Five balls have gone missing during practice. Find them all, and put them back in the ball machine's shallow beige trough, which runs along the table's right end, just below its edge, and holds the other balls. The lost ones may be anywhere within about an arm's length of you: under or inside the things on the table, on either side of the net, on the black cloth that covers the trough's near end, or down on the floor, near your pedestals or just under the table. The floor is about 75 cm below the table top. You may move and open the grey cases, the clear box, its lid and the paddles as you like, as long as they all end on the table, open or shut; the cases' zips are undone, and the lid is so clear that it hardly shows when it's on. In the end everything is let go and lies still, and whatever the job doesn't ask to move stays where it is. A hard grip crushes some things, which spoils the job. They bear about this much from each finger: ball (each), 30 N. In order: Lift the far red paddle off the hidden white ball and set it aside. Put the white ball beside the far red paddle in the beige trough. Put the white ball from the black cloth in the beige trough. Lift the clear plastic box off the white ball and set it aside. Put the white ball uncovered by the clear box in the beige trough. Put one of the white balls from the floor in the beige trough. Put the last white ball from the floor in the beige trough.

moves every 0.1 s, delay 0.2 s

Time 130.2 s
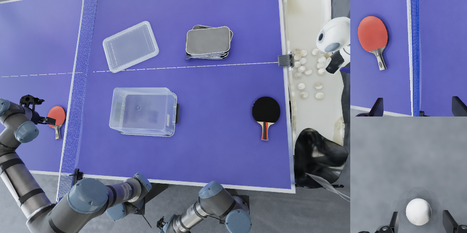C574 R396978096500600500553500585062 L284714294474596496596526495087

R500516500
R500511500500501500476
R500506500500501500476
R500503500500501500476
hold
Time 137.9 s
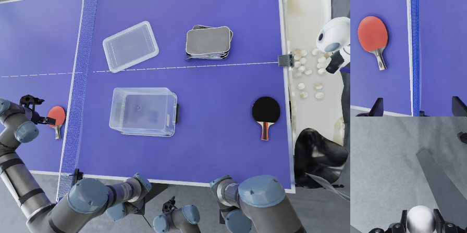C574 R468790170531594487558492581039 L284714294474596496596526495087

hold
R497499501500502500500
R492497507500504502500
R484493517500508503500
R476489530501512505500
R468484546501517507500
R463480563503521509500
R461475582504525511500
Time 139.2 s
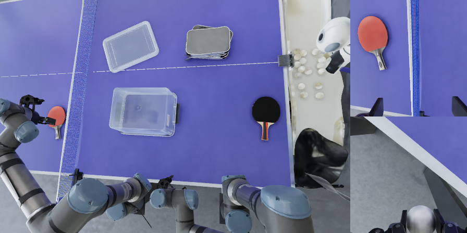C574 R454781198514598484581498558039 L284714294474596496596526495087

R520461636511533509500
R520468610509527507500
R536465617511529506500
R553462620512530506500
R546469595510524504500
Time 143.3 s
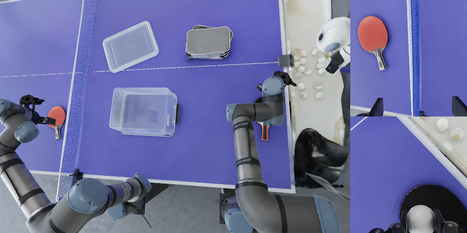C574 R581771331522596515571494429039 L284714294474596496596526495087

R613549491499516495500
R629558479498519494500
R595544481499514496500
R598547475498514496500
R581539476499512497500
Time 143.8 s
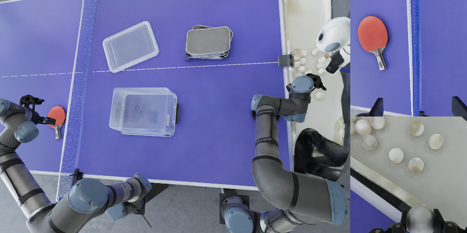C574 R621787330530595508554490417039 L284714294474596496596526495087

R559529481499508498500
R538519487499505498500
R521511493500503499500
R510506496
R505503498
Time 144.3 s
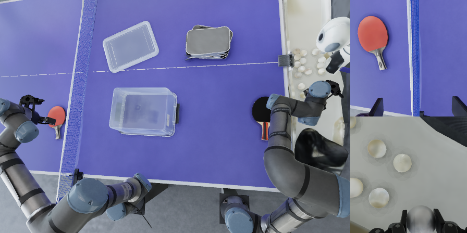C574 R643797324534594503545487412039 L284714294474596496596526495087

R502502499
hold
hold
hold
hold
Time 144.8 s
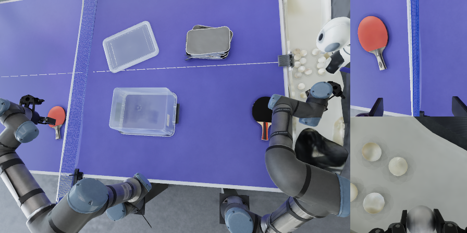C574 R645798323534594503544487411039 L284714294474596496596526495087

hold
R501506500
R504511500
R506516501
R507520501
R508521502
R508521502
R509521502
R509521502
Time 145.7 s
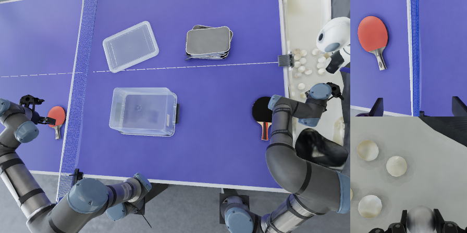C574 R646803323534594503544487411039 L284714294474596496596526495087

R509522502
R509522502
R509522502
R509521502
R507516501500500500511
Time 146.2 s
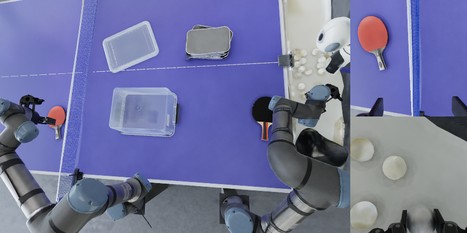C574 R648810323534594503544487411039 L284714294474596496596526495087

R505510501500500500511
R503505501500500500511
R501502501500500500511
hold
hold
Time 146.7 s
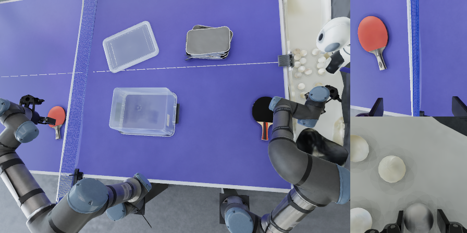C574 R650815323534594503543487411049 L284714294474596496596526495087

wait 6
R494483499
R488466499
R482449498500500500513
R477437498500500500513
R475432497500500500513
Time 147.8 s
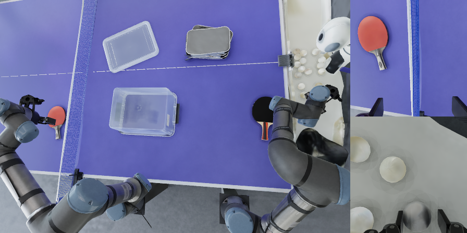C574 R649812324534594503544487411050 L284714294474596496596526495087

R474429497500500500512
R480445498
R486462498
R491478499
R495489499
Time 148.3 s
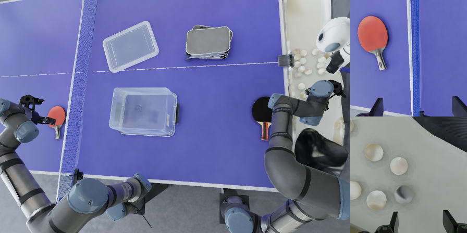C574 R643793323534594503544487411062 L284714294474596496596526495087

R497494499
R498496499
R499498499
hold
hold
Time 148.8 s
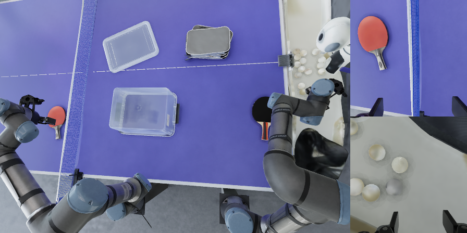C574 R641789323534594503544487411062 L284714294474596496596526495087

hold
hold
hold
hold
hold
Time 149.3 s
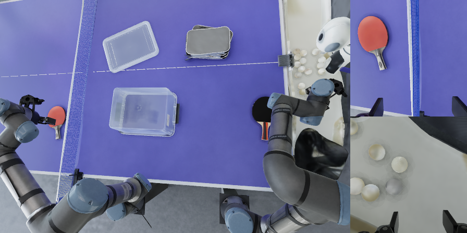C574 R641789323534594503544487411062 L284714294474596496596526495087

hold
hold
hold
hold
hold
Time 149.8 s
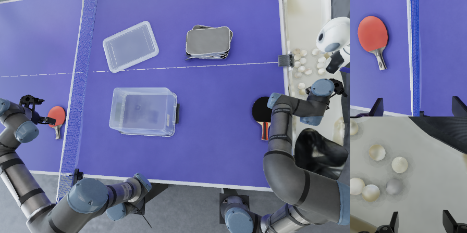C574 R641789323534594503544487411062 L284714294474596496596526495087

hold
hold
hold
hold
hold
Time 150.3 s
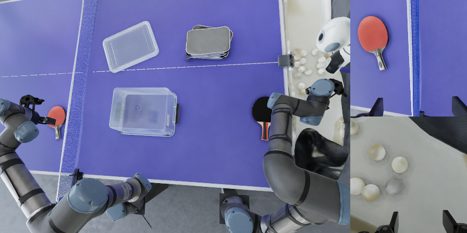C574 R641789323534594503544487411062 L284714294474596496596526495087

done
